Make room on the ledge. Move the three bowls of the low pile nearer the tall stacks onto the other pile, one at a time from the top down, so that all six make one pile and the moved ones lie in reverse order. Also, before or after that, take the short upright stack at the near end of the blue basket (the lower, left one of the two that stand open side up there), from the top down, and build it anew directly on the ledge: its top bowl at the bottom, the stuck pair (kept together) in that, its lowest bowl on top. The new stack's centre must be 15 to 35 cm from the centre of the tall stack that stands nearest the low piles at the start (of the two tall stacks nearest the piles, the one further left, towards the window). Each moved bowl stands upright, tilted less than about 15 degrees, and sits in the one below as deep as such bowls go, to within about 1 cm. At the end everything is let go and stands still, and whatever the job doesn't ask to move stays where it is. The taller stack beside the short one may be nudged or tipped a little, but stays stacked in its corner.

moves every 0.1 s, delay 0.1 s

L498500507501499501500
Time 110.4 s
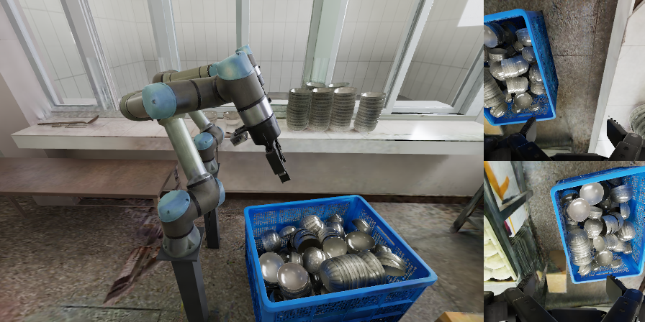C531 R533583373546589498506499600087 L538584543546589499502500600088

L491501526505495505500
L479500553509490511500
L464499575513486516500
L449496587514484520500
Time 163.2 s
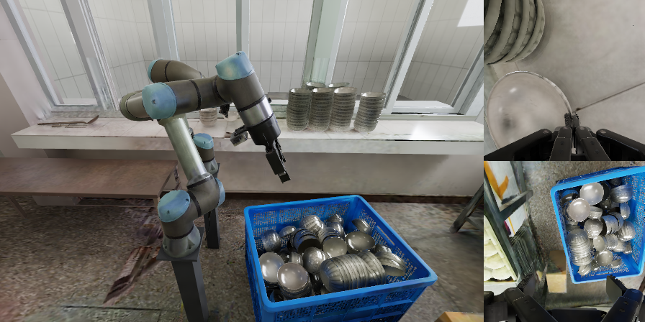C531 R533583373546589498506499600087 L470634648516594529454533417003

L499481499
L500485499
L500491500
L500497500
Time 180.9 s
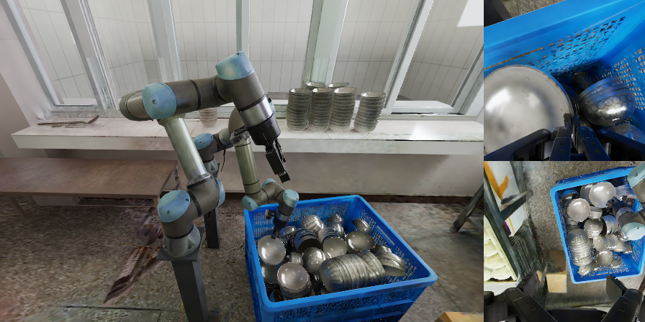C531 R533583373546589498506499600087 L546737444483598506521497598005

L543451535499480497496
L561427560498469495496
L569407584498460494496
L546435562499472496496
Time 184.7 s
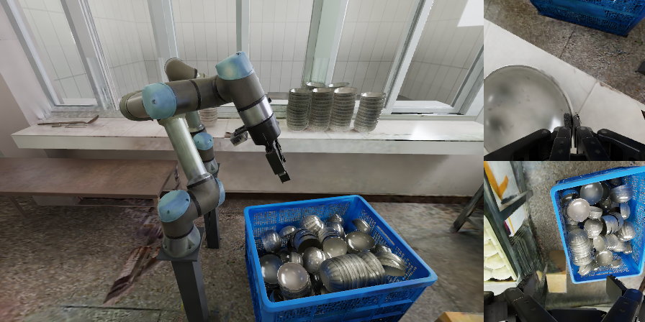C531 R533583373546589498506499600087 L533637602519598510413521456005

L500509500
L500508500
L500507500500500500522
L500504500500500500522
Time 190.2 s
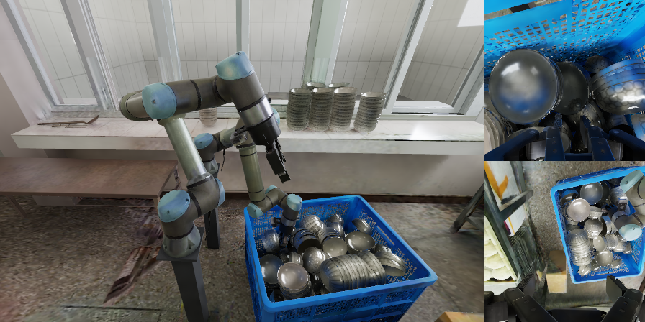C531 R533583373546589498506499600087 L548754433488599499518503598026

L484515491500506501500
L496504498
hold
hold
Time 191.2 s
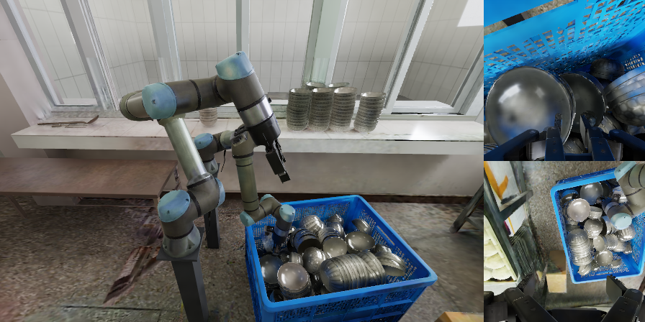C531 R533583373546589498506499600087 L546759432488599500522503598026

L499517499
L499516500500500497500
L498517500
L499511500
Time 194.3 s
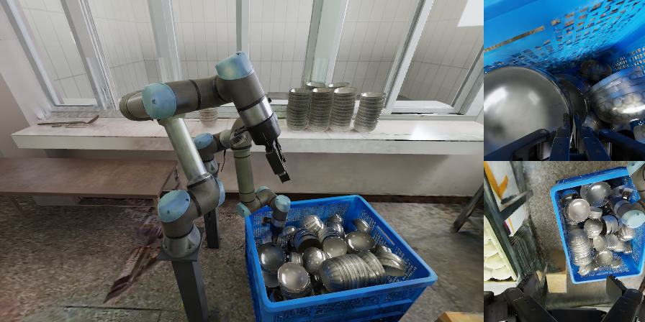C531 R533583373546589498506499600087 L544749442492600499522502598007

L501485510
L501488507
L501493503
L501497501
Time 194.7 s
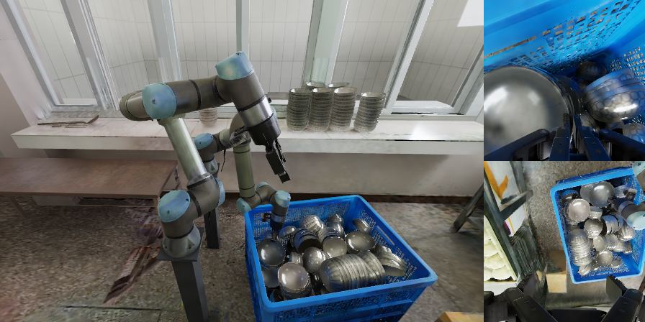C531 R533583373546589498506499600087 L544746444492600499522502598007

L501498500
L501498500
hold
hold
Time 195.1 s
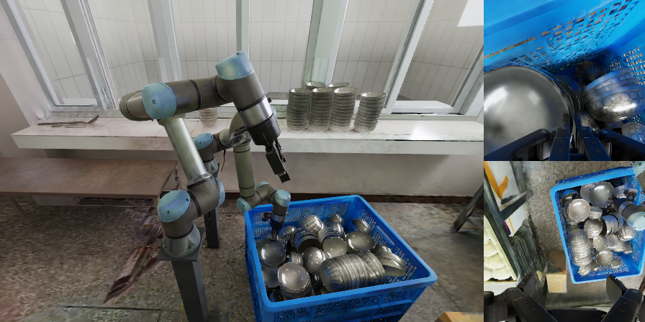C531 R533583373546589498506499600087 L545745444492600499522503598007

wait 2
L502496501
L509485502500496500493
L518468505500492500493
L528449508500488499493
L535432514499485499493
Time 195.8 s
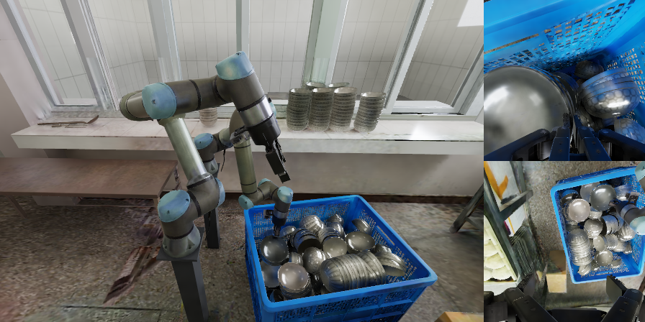C531 R533583373546589498506499600087 L550736446492600499514502599007

L539417522499481499493
L540404532499478499493
L536393542499476498493
L530386553499475498493
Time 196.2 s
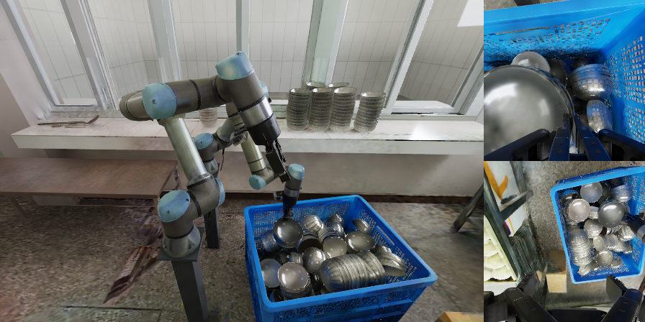C531 R533583373546589498506499600087 L565698459495600496485503599007

L521381564499474498493
L510380573499473499493
L497382578499473498493
L484387582499473498493
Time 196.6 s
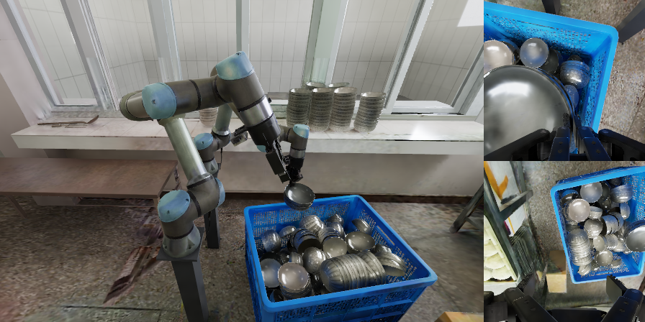C531 R533583373546589498506499600087 L567656485498600494453505588007

L471395582499474498493
L462405580499475499493
L455417573499477499493
L451430565499479499493
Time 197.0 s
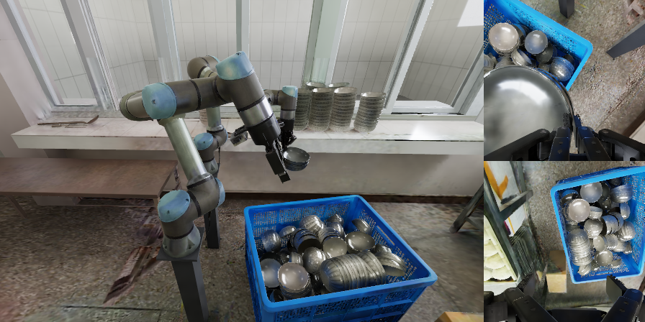C531 R533583373546589498506499600087 L555626510501600493431506572007

L451443555499482498493
L457457544499485499493
L466469532499489499493
L479482519500493500493
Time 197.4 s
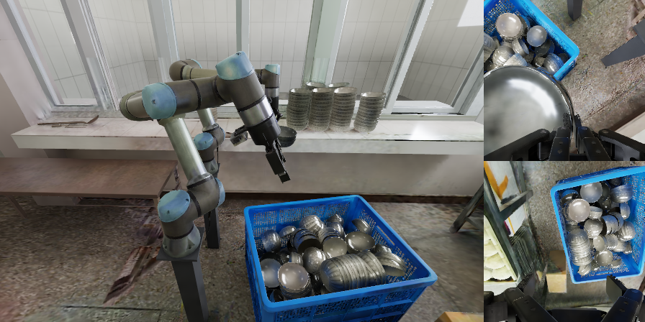C531 R533583373546589498506499600087 L538608528504600492418508556007

L490491508500497500493
L499498501
hold
hold
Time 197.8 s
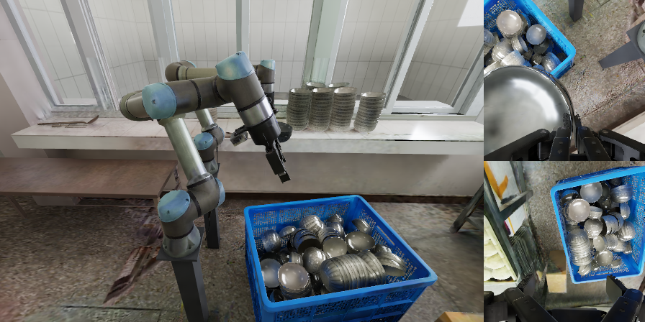C531 R533583373546589498506499600087 L536607530504600492417508555007

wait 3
L503500507500497499493
L508502527500487499493
L514505556500475498493
L516509585501463499493
L512510606501456498493
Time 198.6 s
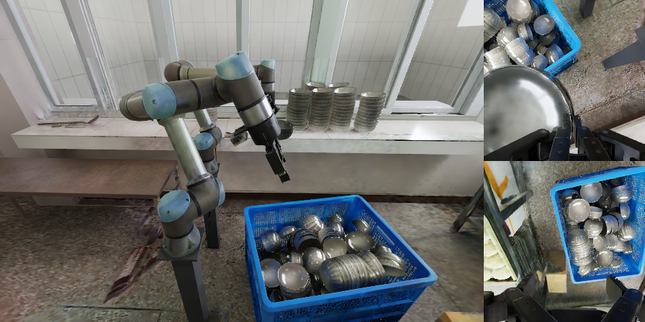C531 R533583373546589498506499600087 L540608546508600494406509532007

L501512618502452498493
L488512620502452497493
L478512610502457498493
L474509589501465498493
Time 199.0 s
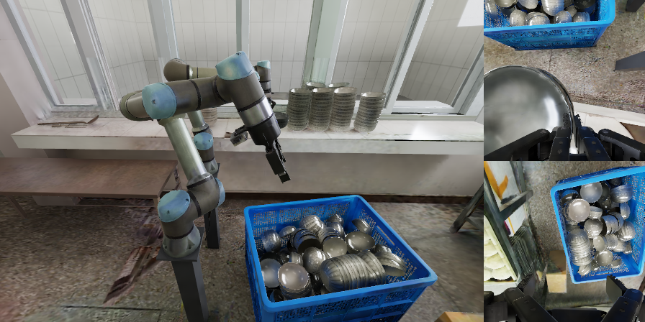C531 R533583373546589498506499600087 L538612587512599502404512475007

L479507558500478499493
L489503527500489500493
L497501507
hold
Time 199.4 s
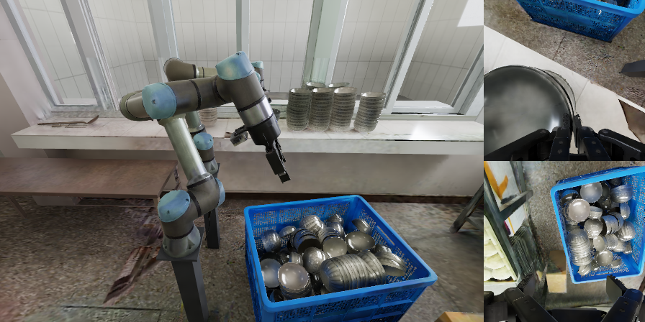C531 R533583373546589498506499600087 L533614602512599504411513456007

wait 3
L500506500
L500512500
L500517500
L500518500
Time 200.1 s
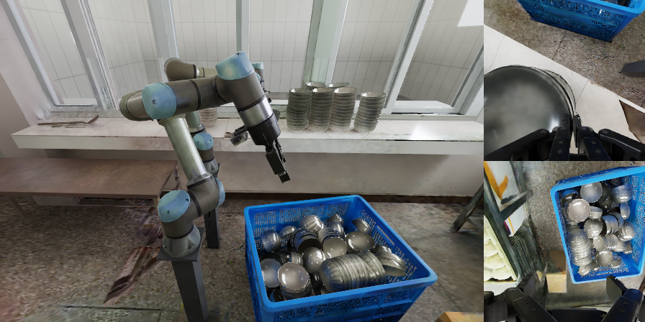C531 R533583373546589498506499600087 L533617602512599505411513456007

L500518500
L500518500
L500517500
L500516500500500499493
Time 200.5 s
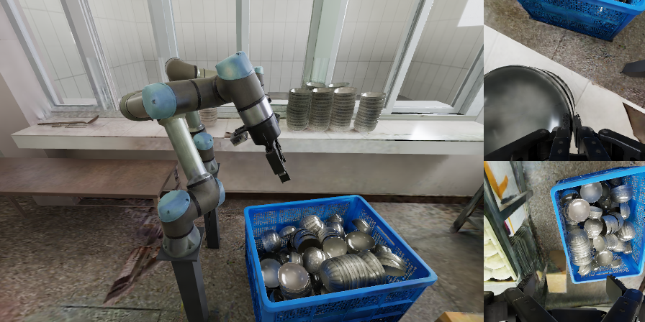C531 R533583373546589498506499600087 L533623602512599505411513456007

L500513500
L499511500
L499509500
L499507500500500500519
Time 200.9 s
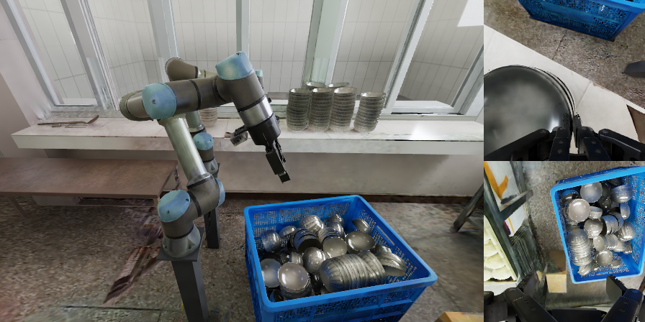C531 R533583373546589498506499600087 L533627602513599505411514456007

L500504500500500500519
L500501500500500500519
L500502500500500500510
hold
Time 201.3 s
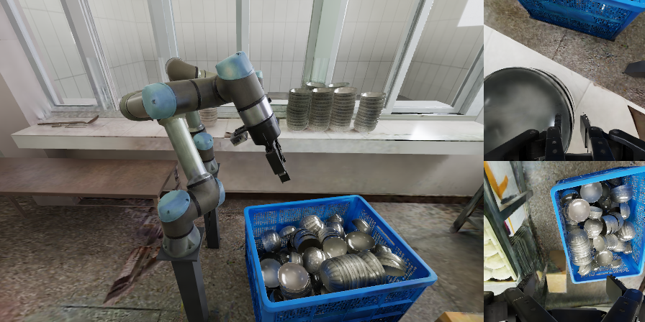C531 R533583373546589498506499600087 L533627602513599505411514456026

hold
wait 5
L499494500
L498488500
L498482500
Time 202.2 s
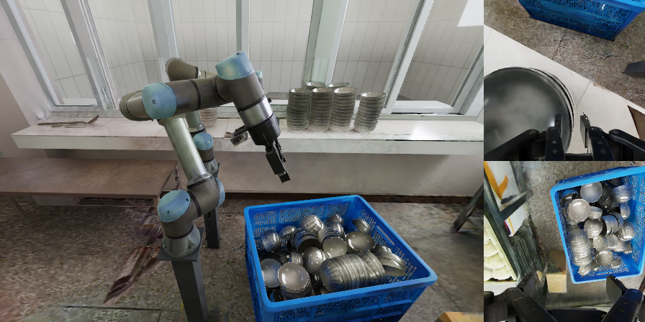C531 R533583373546589498506499600087 L533626602513599505411513456026

L499481500
L499481500
L498483500
L498489500
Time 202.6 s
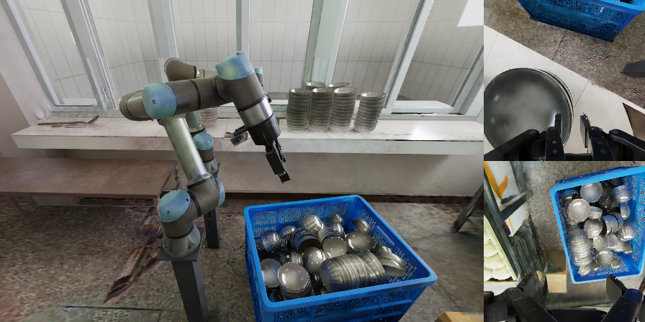C531 R533583373546589498506499600087 L532620601513599505411513456026

L499495500
hold
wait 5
L514493486499507501500
L543477452498522501500
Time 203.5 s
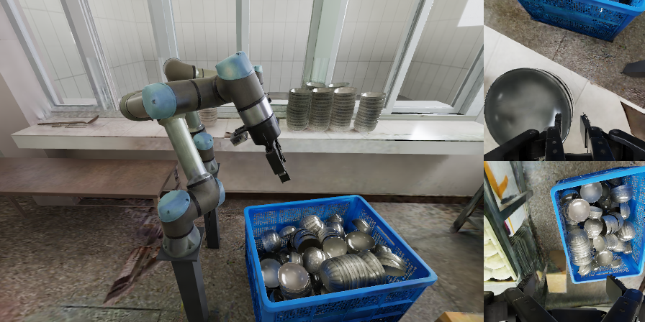C531 R533583373546589498506499600087 L535617599513599504409513460026

L566464417498537501500
L558467417498535501500
L529483452499519501500
L508496486499505501500
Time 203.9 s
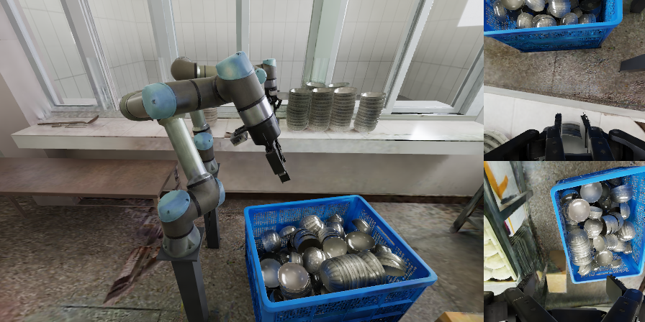C531 R533583373546589498506499600087 L551607576512599498401512493026

hold
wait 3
L505504497500501500500
L517512489500506500500
L535526475500512501500
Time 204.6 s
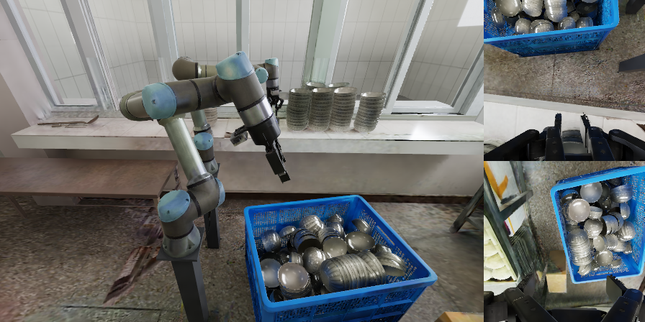C531 R533583373546589498506499600087 L553609575512599497401512495026

L552542458500518502500
L564557440500523502500
L571571422500529502500
L570586403500533502500
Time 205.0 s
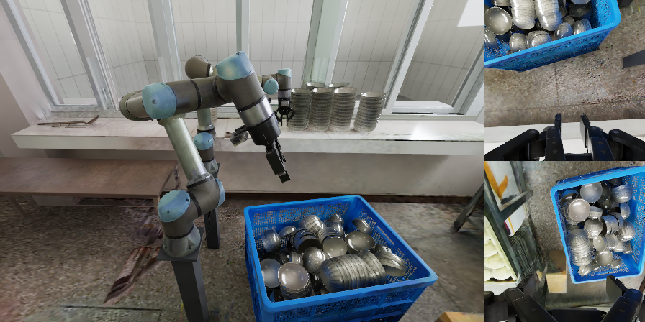C531 R533583373546589498506499600087 L578631552508600494404509527026

L543561432500523502500
L537568422500524502500
L531585406501529502500
L527577413501526502500
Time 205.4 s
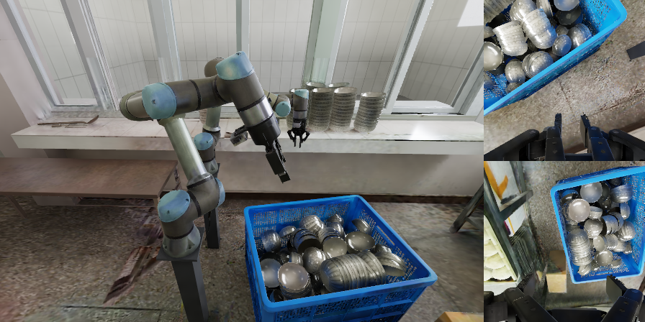C531 R533583373546589498506499600087 L591655525503600493416507553026

L513582409500527502500
L500596399500530502500
L499586408500527502500
L484588412500527502500
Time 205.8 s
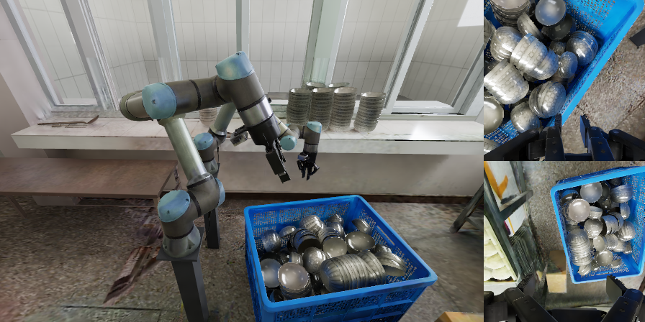C531 R533583373546589498506499600087 L594688489498600493441505581026

L469597408500530502500
L470588417500527502500
L460584428500525502500
L449588432500527502500
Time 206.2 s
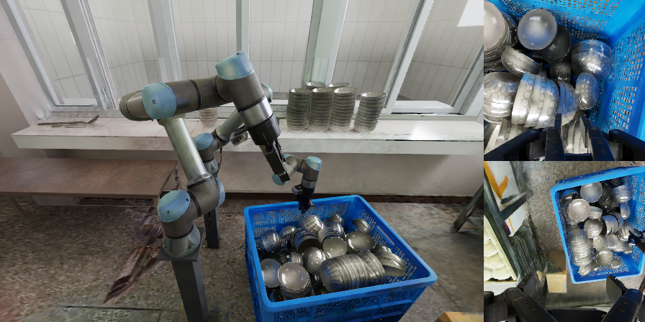C531 R533583373546589498506499600087 L582720460493600494471504595026

L452579439500524502500
L450571452500522502500
L445570458500522502500
L427590452500528502500
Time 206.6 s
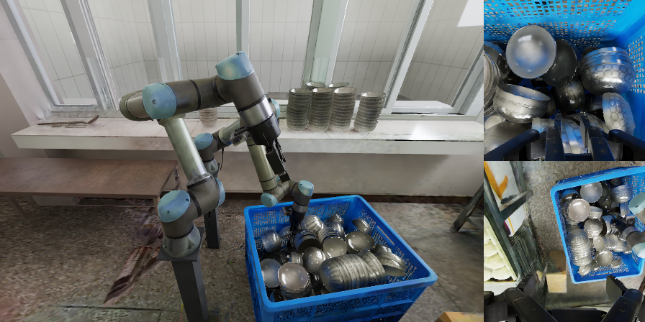C531 R533583373546589498506499600087 L562749441489599497502503600026

L436572468500523502500
L451553480500517501500
L469532489500511501500
L486514495500505500500
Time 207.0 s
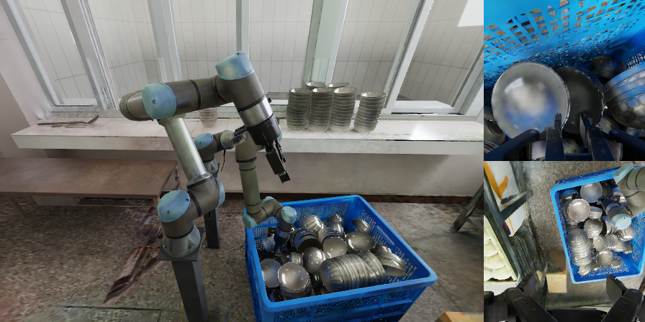C531 R533583373546589498506499600087 L546767433487599499521504598026

L496503500
L499500500
hold
hold
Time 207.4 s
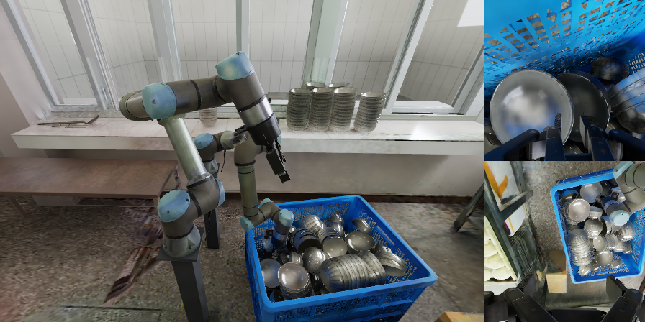C531 R533583373546589498506499600087 L545767433487599499522504597026

hold
L500506500
L500512500500500498500
L499517500500500497500
L499517500500500497500
L499518501499500497500
L499518501
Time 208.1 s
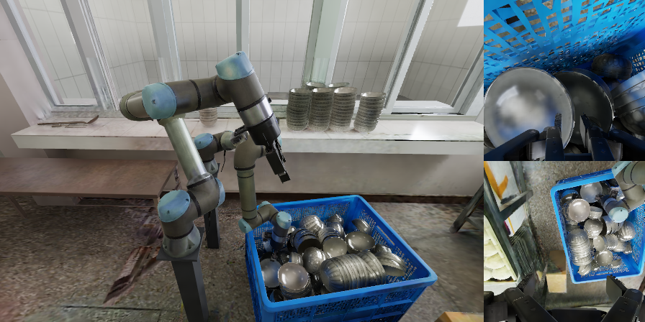C531 R533583373546589498506499600087 L545773433490600499522503597026

L498518501499500497500
L498513501
L499507500500500499474
L500502500500500500474
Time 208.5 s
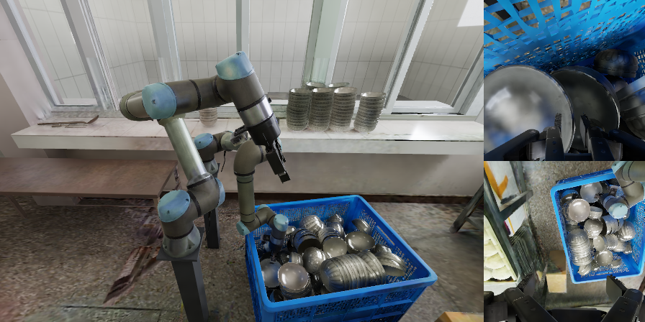C531 R533583373546589498506499600087 L545778434493600498522504597019

L500501500500500500475
L499501500500500500489
L499500500500500500495
L499500500500500500495
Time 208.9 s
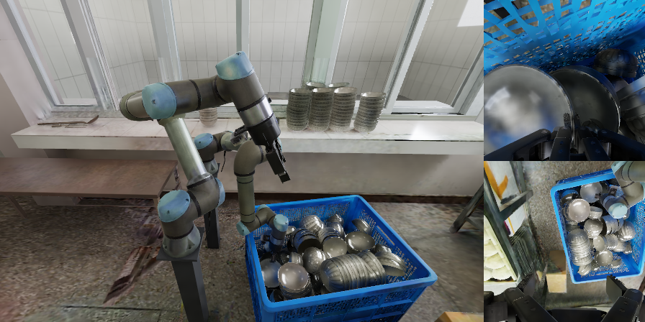C531 R533583373546589498506499600087 L544777434493600498522503597005

L499500500500500500495
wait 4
L500495502
L500489505
L500484506
L501483507
L500484506
L501484507
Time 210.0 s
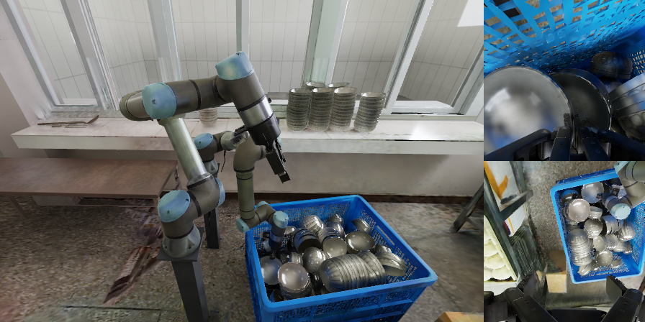C531 R533583373546589498506499600087 L544772436493600498522503597005

L501484506
L501483507
L500487505
L501488506
